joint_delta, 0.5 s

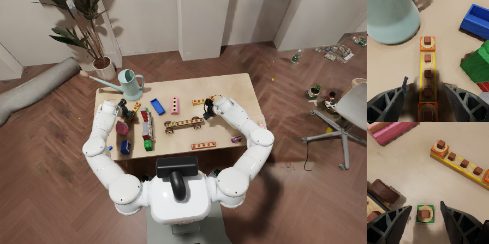R joints -20 -45 0 -67 59 37 23, 566 -205 65, 36 33 -87, 70 -72 2, 41. L joints 20 -49 -2 -41 -59 32 -32, 616 331 62, 44 -25 -86, -48 -88 0, 51. Camera -138 -21 1304, 46 -1 -89, -6 -100 -2

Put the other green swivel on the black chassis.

R473493509517518483478500 L500500500500500500500501
